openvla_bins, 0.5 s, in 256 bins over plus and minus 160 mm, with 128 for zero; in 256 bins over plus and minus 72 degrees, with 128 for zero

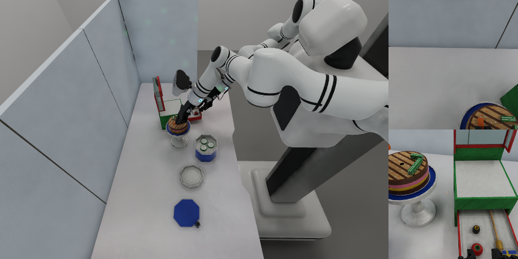R 33 -118 924, -63 59 50, -22 -76 61, 28. L -71 -33 743, -50 56 66, -3 -78 63, 7. Camera 730, 0 -64 -77

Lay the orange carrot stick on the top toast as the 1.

128 128 128 128 128 128 118 128 134 136 128 128 128 0
